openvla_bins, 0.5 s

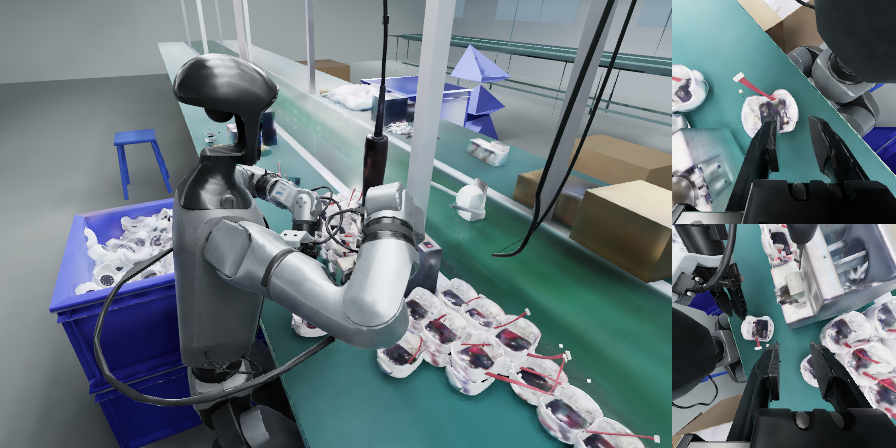R 63 80 684, -15 45 88, 99 10 12, 32. L -77 130 787, -9 98 -19, -97 -4 25, 31. Camera 583, 0 -87 -50

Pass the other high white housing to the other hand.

127 132 126 117 129 129 101 133 109 135 128 128 128 100
